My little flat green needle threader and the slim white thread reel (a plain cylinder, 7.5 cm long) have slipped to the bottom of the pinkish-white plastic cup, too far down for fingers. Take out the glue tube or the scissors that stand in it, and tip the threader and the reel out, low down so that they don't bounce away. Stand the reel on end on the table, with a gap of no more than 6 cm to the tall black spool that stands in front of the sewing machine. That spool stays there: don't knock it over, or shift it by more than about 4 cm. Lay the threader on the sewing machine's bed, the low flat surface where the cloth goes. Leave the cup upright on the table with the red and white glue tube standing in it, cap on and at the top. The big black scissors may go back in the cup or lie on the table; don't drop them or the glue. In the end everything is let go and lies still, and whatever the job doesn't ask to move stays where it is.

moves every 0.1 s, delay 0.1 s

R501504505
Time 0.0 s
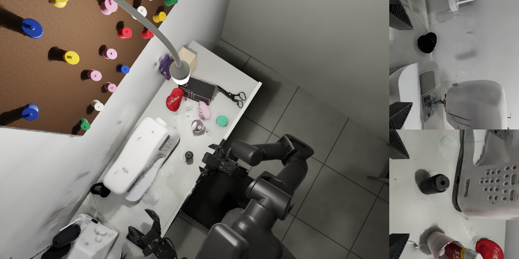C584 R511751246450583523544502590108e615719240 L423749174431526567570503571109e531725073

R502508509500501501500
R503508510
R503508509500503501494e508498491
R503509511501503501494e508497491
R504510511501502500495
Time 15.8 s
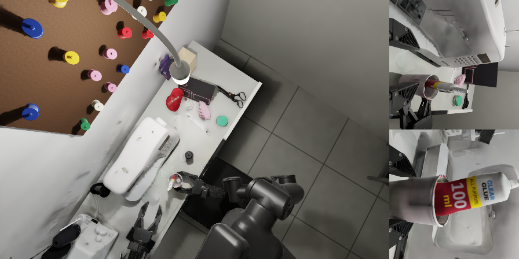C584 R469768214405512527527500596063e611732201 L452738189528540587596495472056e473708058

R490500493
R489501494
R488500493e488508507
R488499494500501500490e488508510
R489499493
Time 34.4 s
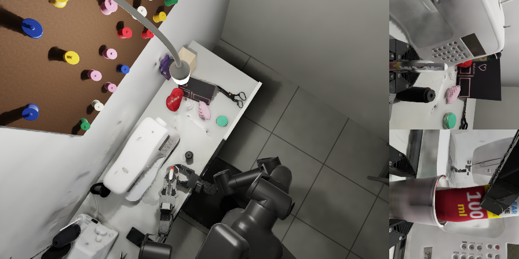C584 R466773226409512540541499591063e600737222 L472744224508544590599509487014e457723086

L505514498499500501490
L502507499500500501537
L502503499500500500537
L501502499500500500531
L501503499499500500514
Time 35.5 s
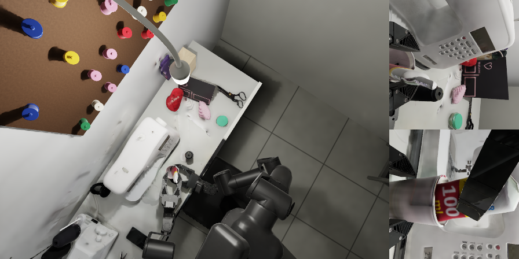C584 R466773226409512540541499591063e600737222 L473748223507545589599510487050e458722083

L499497478
L499497472
L500497471498500499500
L500498475497500499500
L499497481497499500500
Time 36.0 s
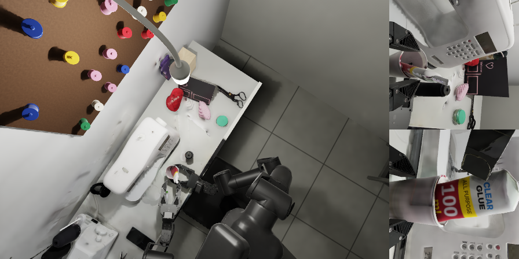C584 R466773226409512540541499591063e600737222 L472745212507546588599510487050e457713073

L499499485497499500500
L500499489
L500499491498500500500
L500499492
L499499492498499500500
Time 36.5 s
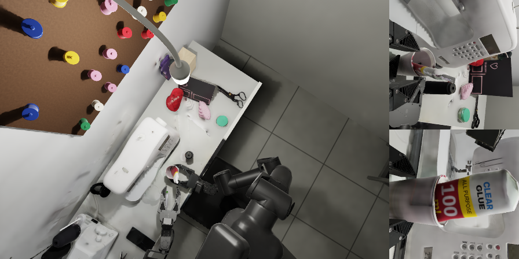C584 R466773226409512540540499591063e600737222 L472745206507549587599509487050e456706068

L500500492497499499500
L501500492
L499499493
L500500495
L501501498
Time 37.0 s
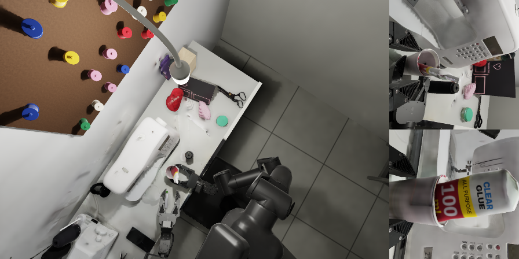C584 R466773226409512540540499591063e600737222 L471744203506551586599508488050e456702066

hold
hold
hold
R500500500499500500524
R500500500499500500524
R500500501500500500521
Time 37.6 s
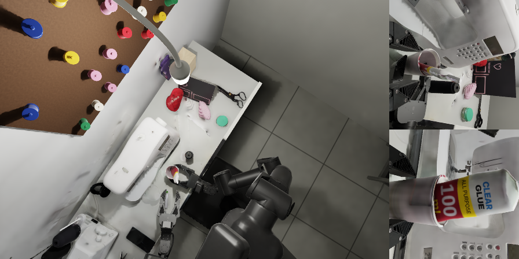C584 R466773226409512540540500591076e600737222 L471744203506551586599508488050e456702066

R501502501500500500510
R501502501
hold
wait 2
R505499499
R510497496
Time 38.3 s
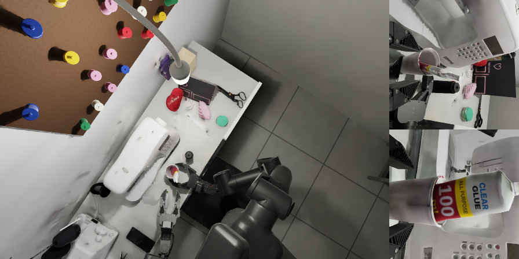C584 R466773226409512540540500592086e600737222 L471744203506551586599508488050e456702066

R513495495
R514495493
R514495493
R514495493
R514495493
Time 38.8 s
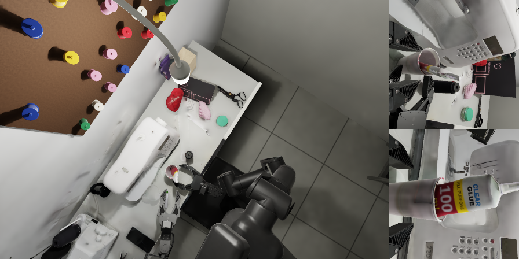C584 R472771223409512540541500591086e605734223 L471744203506551586599508488050e456702066

R514495494
R514494496
R514493497500499499500
R514493496
R515494497
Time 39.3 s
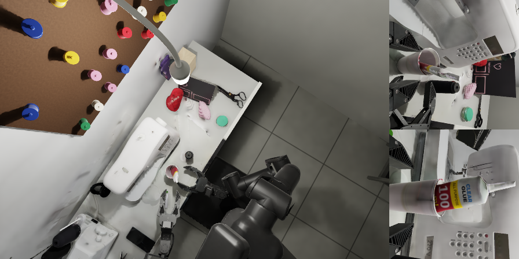C584 R479768221409512540540499592086e611729226 L471744203506551586599508488050e456702066

R513495497500499500500
R524486501499496498500
R537477505499494497500
R542474511499494497500
R540474515499494497500
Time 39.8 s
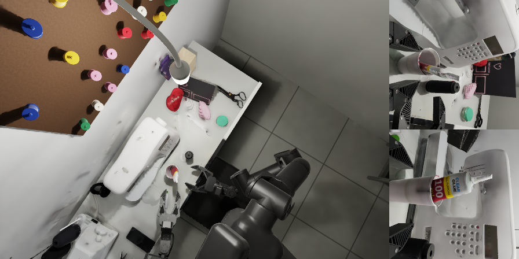C584 R492760223407516533534500594086e618718235 L471744203506551586599508488050e456702066

R527482514499495497500
R515489510500497498500
R509492509500498499500
R508492510
R508492510500498499500
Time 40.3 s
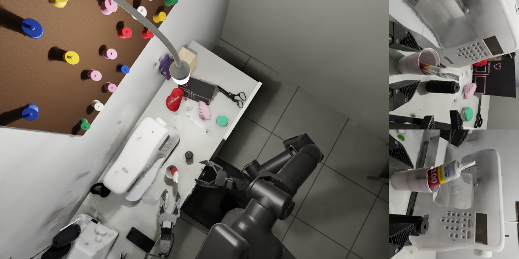C584 R501754228406519528529500596086e622702249 L471744203506551586599508488050e456702066

R509492509
R508493509500498499500
R508494509
R508493510500498499500
R508493510
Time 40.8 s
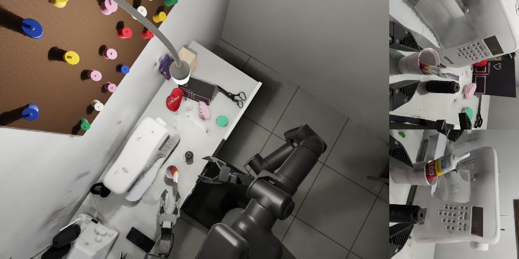C584 R505750234405520525526500597086e618692260 L471744203506551586599508488050e456702066

R508492510499498499500
R508493509
R508493509500498499500
R508493510500498499500
R505496506
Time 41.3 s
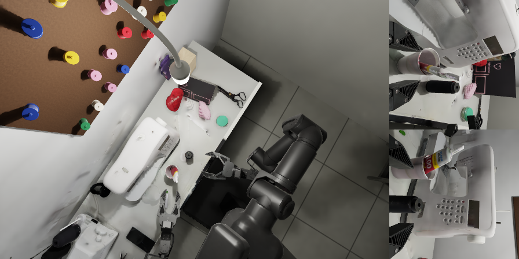C584 R509746239405521523523501597086e611682268 L471744203506551586599508488050e456702066

R505498505500498499500
R506496507
R506496508500498498500
R506497507
R506497506
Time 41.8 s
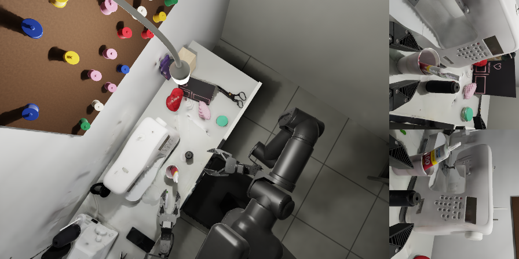C584 R511744242405522520521501598086e605675273 L471744203506551586599508488050e456702066

R506497505
R505497505500499499500
R504497505
R503498504
R503498504500499500500
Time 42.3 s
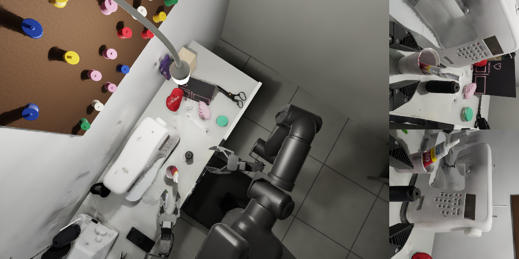C584 R513742245405524519520501598086e600670276 L471744203506551586599508488050e456702066

R503498504
R503498503
R503498502
R502498502500499499500
R502499502
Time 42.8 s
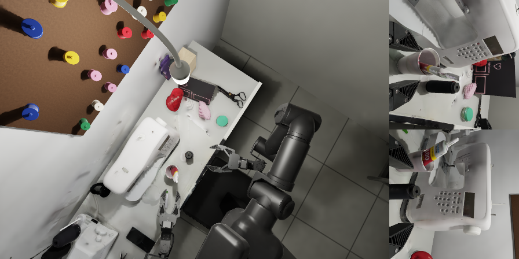C584 R514741246405524518519501598086e598668277 L471744203506551586599508488050e456702066

R502499503
R502499503
R502498502
R502498502
R502499502
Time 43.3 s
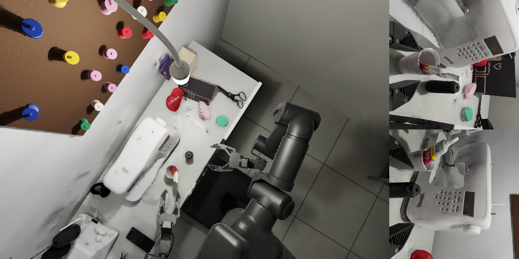C584 R515741247405524518519501598086e596666278 L471744203506551586599508488050e456702066

R502499502
R502499502
R502498502500499500500
R502498502
R502499502
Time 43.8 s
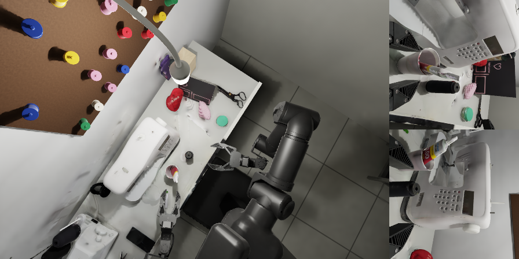C584 R516740248405524517518501598086e595665278 L471744203506551586599508488050e456702066

R502499502
hold
hold
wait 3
L498502498497500500500
L497504496494499500500
